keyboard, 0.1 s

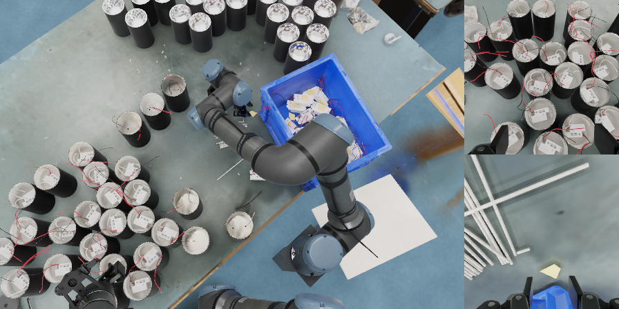R 67 1440 610, 44 89 -9, 21 0 98, 40. L -349 1048 -27, -33 88 34, 74 2 67, 88. Camera 1482, 0 96 28, 100 0 0

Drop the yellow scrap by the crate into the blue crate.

R> d1 f3
